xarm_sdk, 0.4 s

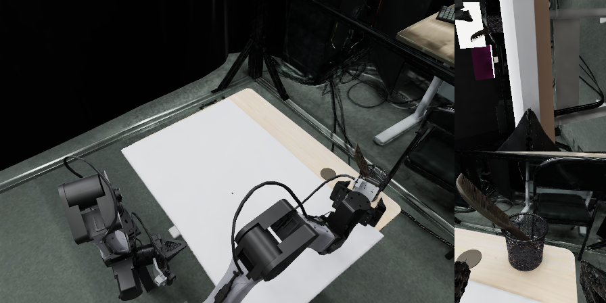R 592 -222 152, 94 23 -25, 23 -97 0, 93. L 120 26 13, 95 -23 -22, -20 10 -97, 0. Camera -49 -412 953, 40 52 -75, 79 -61 0
right.set_servo_cartesian([592.4, -221.6, 151.9, 179.0, -75.4, 14.5])
right.set_gripper_position(845)
left.set_servo_cartesian([120.2, 25.8, 13.4, -102.5, 2.8, -104.1])
left.set_gripper_position(0)

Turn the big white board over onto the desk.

right.set_servo_cartesian([592.0, -221.6, 151.2, 179.1, -75.3, 14.4])
right.set_gripper_position(849)
left.set_servo_cartesian([155.5, 15.4, 24.6, -98.8, 0.3, -101.5])
